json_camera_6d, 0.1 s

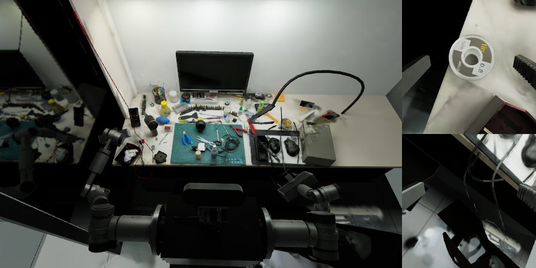R 445 240 1128, 2 0 100, 81 -58 -2, 92. L -513 25 1379, -13 9 99, 96 -25 15, 85. Camera 1200, -1 -57 -82
{"right": {"position": [0.445, 0.240, 1.128], "rotation": [-0.583, -0.813, 0.014, 0.812, -0.583, -0.019], "gripper": 0.092}, "left": {"position": [-0.513, 0.025, 1.379], "rotation": [-0.263, -0.963, 0.054, 0.956, -0.252, 0.153], "gripper": 0.085}}

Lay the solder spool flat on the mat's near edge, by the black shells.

{"right": {"position": [0.445, 0.240, 1.128], "rotation": [-0.583, -0.812, 0.013, 0.812, -0.583, -0.019], "gripper": 0.092}, "left": {"position": [-0.515, 0.024, 1.380], "rotation": [-0.264, -0.963, 0.051, 0.956, -0.254, 0.149], "gripper": 0.084}}
